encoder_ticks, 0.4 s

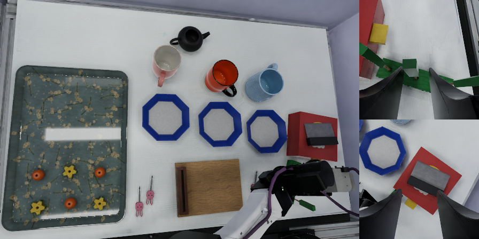R joints -29 88 94 -66 -35 -44, 335 -402 253, 63 31 -71, 43 -90 -1, 48. L joints -65 143 119 0 30 2, 207 -331 92, -12 -92 -37, -98 6 17, 34. Camera 300 200 708, 15 -21 -97, -2 -98 21
1722,3046,3117,1297,1648,1545,48,1311,3680,3398,2047,2391,2074,34

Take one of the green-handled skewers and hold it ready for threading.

1722,3046,3117,1297,1648,1545,48,1312,3679,3392,2039,2375,2067,34
